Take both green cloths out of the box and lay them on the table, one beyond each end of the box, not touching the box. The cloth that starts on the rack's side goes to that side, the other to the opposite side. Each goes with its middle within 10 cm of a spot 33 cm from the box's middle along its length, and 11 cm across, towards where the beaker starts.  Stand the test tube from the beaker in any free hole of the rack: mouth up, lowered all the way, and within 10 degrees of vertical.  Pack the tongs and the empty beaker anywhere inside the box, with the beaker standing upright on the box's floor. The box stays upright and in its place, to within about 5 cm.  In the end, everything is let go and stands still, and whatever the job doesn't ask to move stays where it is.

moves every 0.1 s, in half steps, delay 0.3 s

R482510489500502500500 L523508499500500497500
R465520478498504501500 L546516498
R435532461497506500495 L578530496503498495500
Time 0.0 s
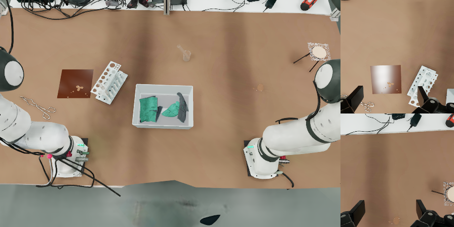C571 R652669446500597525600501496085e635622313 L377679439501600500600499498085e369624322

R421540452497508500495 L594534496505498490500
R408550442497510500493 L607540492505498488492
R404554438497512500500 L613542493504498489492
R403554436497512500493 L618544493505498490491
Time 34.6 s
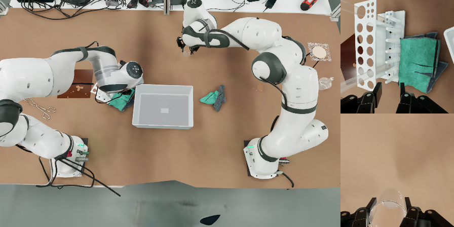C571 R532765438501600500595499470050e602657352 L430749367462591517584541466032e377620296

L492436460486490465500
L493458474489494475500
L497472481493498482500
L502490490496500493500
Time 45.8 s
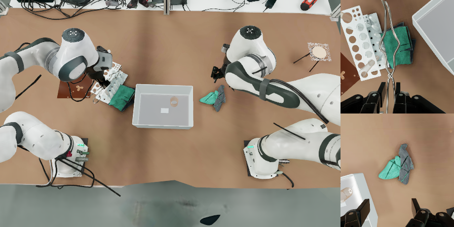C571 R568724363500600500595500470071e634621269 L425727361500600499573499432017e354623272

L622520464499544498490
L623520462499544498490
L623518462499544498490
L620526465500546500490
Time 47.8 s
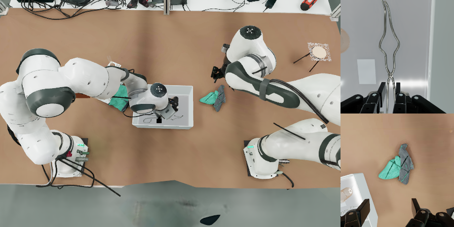C571 R568724363500600500595500470071e634621269 L490783341500600499496499400022e409635319

L500504497
L500504497
L500504497
L500504497
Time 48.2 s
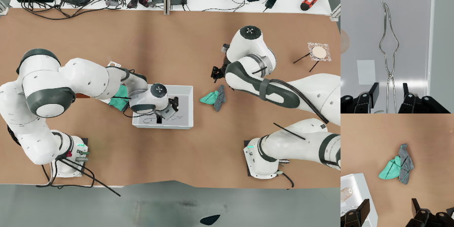C571 R568724363500600500595500470071e634621269 L490783340500600499496499400040e409635319

L500504497
L502504499
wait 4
L502476499
L502454499
L496418498
L493404498
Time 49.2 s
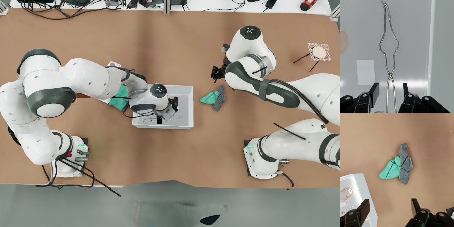C571 R568724363500600500595500470071e634621269 L490783340500600499496499400040e408634318

L493392498
L495390497
L495390497
L495392497
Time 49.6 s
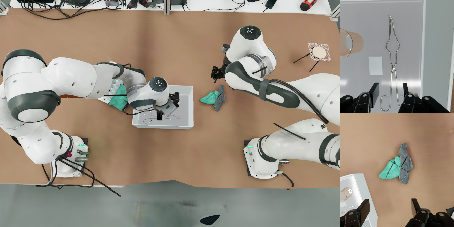C571 R568724363500600500595500470071e634621269 L491766341500600499496499400040e400628313

L496410498
L496426498
L496454498
L497468497
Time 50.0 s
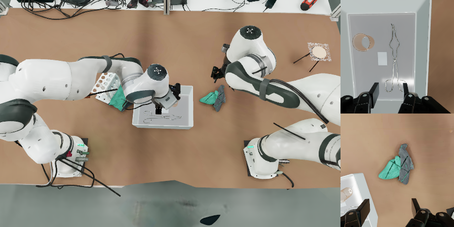C571 R568724363500600500595500470071e634621269 L490743341500600499496499400040e390623304

L497484497
L497494497
L496500498
hold
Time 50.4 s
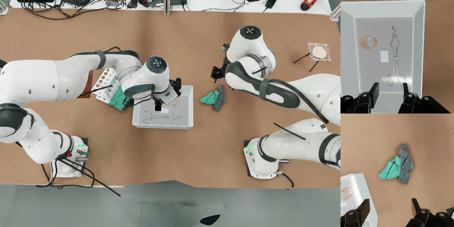C571 R568724363500600500595500470071e634621269 L490734341500600499496499400040e386621301

hold
hold
hold
hold
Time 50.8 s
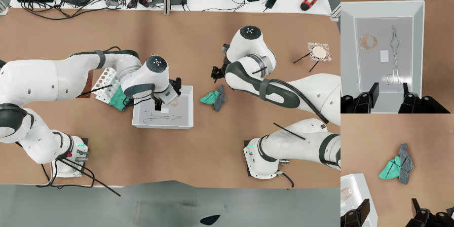C571 R568724363500600500595500470071e634621269 L490734341500600499496499400040e386621301

hold
hold
hold
hold
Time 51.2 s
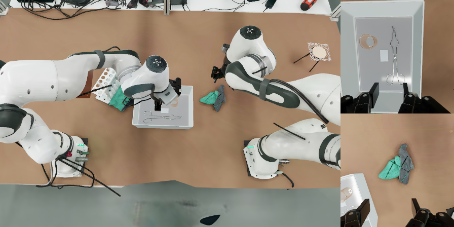C571 R568724363500600500595500470071e634621269 L490733340500600499496499400040e386621301

hold
hold
hold
hold
